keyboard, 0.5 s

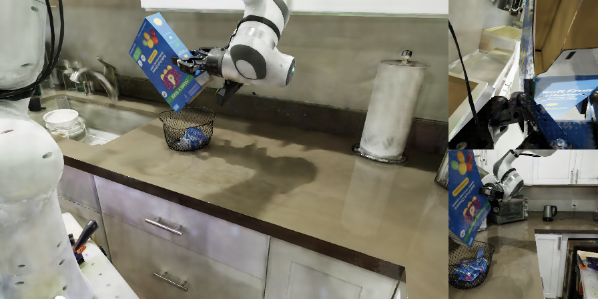R -129 142 895, -85 -1 53, -51 26 -82, 48. Camera 452, 1 45 89, 100 -1 0

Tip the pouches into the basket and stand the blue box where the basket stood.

> x1
